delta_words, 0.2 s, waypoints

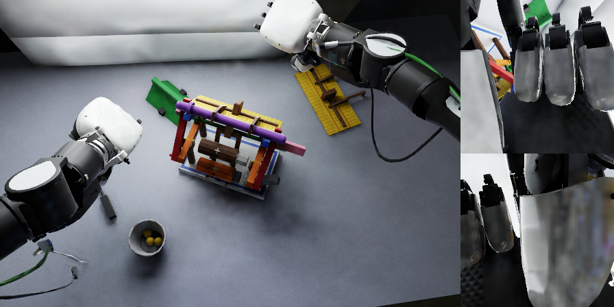R 113 607 475, -9 98 20, 69 20 -69, 22, tips 22 97 80, 27 53 85, 23 74 8, 40 72 -2, 58 70 -13. L -225 615 247, -3 99 -11, 26 12 96, 20, tips 34 -95 69, 36 -54 75, 15 -76 6, 30 -74 -6, 46 -72 -18. Camera 744, 0 92 40, 100 0 0

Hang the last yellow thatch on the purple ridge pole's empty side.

R right 27 down 19 near 3 cw 6 tipright 4 open 6t500499500i500501500 L right 0 open 6t500501500m500500500
